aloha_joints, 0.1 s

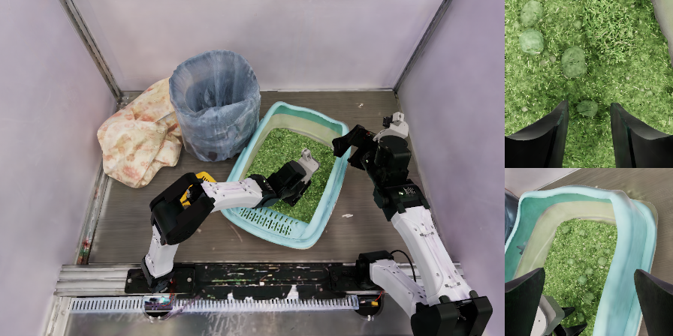R joints 7 52 45 -15 2 29, 320 -250 250, 93 9 -36, -9 -89 -44, 87. L joints -59 114 72 -5 -8 -7, 274 -112 48, 48 -53 -70, -74 -67 0, 38. Camera -154 28 978, 49 0 -87, -1 -100 0
[-1.027, 1.998, 1.257, -0.081, -0.146, -0.126, 0.44, 0.124, 0.899, 0.792, -0.270, 0.039, 0.504, 1.00]

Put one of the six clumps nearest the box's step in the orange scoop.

[-1.029, 2.000, 1.224, -0.057, -0.152, -0.123, 0.45, 0.124, 0.899, 0.792, -0.270, 0.039, 0.504, 1.00]
